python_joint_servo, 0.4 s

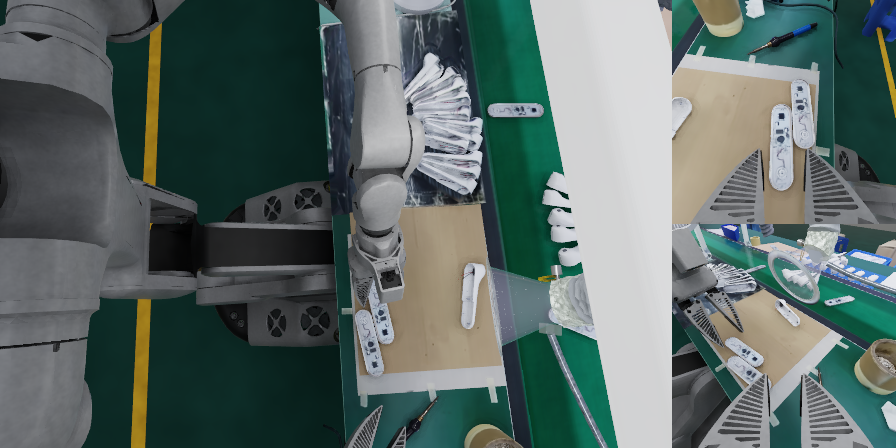R joints -133 -49 62 -130 36 -36 57, 204 -354 149, 50 50 -71, 71 -71 0, 42. L joints -7 31 93 -118 -86 58 11, 218 -135 57, 6 -47 -88, -99 -14 1, 55. Base. Camera 130 -138 845, 1 20 -98, 100 -7 0
right.servo_j([-2.325, -0.857, 1.083, -2.265, 0.628, -0.628, 0.988])
right.gripper.move(0.042)
left.servo_j([-0.118, 0.539, 1.624, -2.061, -1.499, 1.016, 0.201])
left.gripper.move(0.055)
base.move(0.000, 0.000, 0.000)

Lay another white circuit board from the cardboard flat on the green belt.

left.servo_j([-0.095, 0.533, 1.660, -2.032, -1.424, 0.988, 0.172])
left.gripper.move(0.056)
